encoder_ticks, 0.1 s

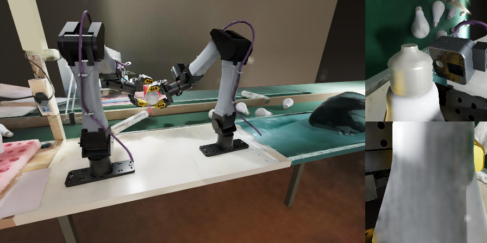R joints 16 84 45 -3 -60 46, 285 1 164, 12 93 -34, 7 -35 -94, 66. L joints -12 94 60 -14 62 -39, 334 6 179, 12 -93 -34, -7 -35 93, 93. Camera -526 150 366, 87 -33 -37, -35 -94 0
2227,3007,2565,2009,1365,2568,66,1907,3112,2726,1891,2755,1603,93

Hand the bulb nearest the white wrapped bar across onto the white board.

2227,3007,2565,2009,1365,2568,61,1894,3126,2695,1970,2711,1560,93
